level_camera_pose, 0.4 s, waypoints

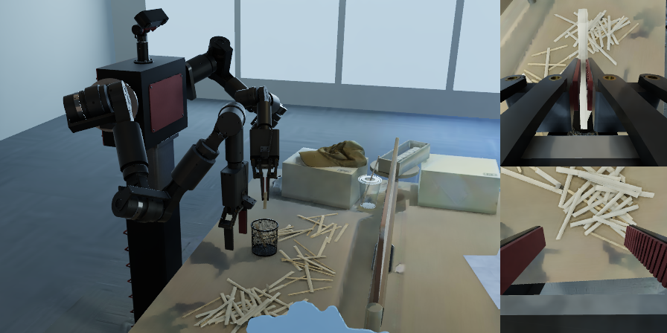R -37 704 1337, 1 100 2, -36 2 -93, 86. L 47 666 1572, 0 72 -70, -100 1 0, 6. Camera 885, 0 34 94, 100 0 0
R491676584501600502464502407086 L512667643500572430400501500006

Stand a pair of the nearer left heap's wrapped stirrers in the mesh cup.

L511666642500566425400500500000
